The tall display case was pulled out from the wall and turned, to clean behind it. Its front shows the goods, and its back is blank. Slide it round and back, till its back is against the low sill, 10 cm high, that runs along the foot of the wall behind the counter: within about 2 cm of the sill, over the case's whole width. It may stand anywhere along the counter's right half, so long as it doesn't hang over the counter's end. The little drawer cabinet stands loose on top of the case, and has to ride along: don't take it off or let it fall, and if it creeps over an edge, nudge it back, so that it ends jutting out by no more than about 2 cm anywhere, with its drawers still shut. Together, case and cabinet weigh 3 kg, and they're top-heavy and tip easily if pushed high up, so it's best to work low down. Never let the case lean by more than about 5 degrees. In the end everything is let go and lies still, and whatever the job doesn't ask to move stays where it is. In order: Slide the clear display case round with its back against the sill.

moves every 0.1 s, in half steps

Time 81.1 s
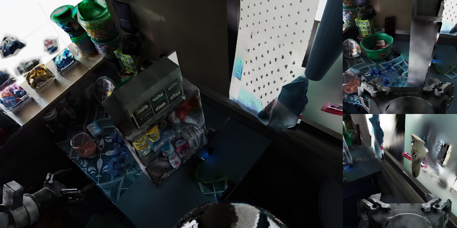C552 R620686315476559577595499530102e603650174 L396689342540560570587500450102e382654202

L506510501
L512520501498498500500
L528546503496494501495e501470488
L541566507496490501495e501462488
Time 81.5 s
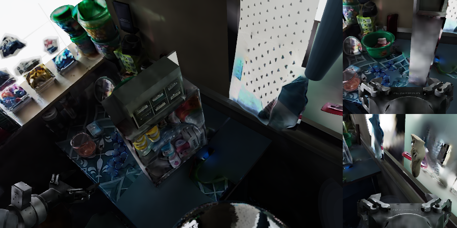C552 R620686315476559577595499530102e603650174 L399695343536561571589501454099e382652202

L562592504494490501491
L574602505494488501494
L584604508492488499491e481494520
L585604511492486499493e463488540
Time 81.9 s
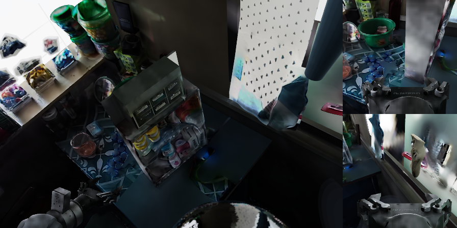C552 R620686315476559577595499530102e603650174 L411715346527564572594500465089e380652204

L585608513492488501490
L587604517492488499493
L581598528494488499494e445538604
L576596534494488499500e444538628
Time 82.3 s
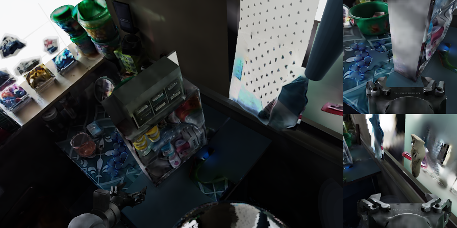C552 R620686315476559577595499530102e603650174 L426736351519568571597500475080e371658220

L558588535494492501500
L543576540494494501500
L527558542
L519544541e493526570
